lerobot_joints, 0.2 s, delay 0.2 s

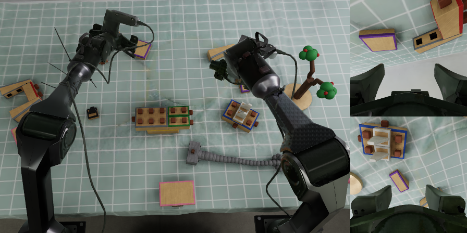R joints 21 107 -89 -14 65 50, 408 -194 135, 29 -14 -95, 42 91 -1, 56. L joints -15 131 -107 2 24 5, 605 146 84, 71 -15 -69, 31 94 12, 89. Camera 3 -12 856, 38 -1 -93, -3 -100 0
{"right_j1.pos": 21.3, "right_j2.pos": 106.7, "right_j3.pos": -89.2, "right_j4.pos": -14.0, "right_j5.pos": 64.9, "right_j6.pos": 49.9, "right_grip.pos": 56, "left_j1.pos": -15.3, "left_j2.pos": 131.4, "left_j3.pos": -107.5, "left_j4.pos": 1.9, "left_j5.pos": 23.7, "left_j6.pos": 4.8, "left_grip.pos": 89}

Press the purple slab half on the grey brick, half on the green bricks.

{"right_j1.pos": 21.3, "right_j2.pos": 106.6, "right_j3.pos": -89.2, "right_j4.pos": -14.0, "right_j5.pos": 64.9, "right_j6.pos": 49.9, "right_grip.pos": 57, "left_j1.pos": -17.4, "left_j2.pos": 134.7, "left_j3.pos": -112.5, "left_j4.pos": -3.2, "left_j5.pos": 29.7, "left_j6.pos": 6.1, "left_grip.pos": 90}
